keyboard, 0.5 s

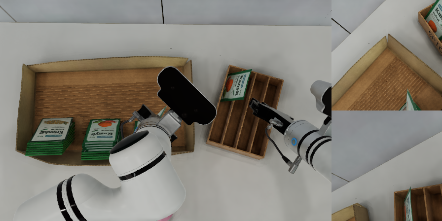R 176 732 167, -28 78 56, 85 47 -23, 22. L -39 684 128, -1 94 34, 70 25 -67, 1. Camera 863, -3 98 21, 100 3 0

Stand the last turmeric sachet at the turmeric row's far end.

R> a3 f11 w8 e1 j1 L> a12 f37 k2 e33 j23 x1
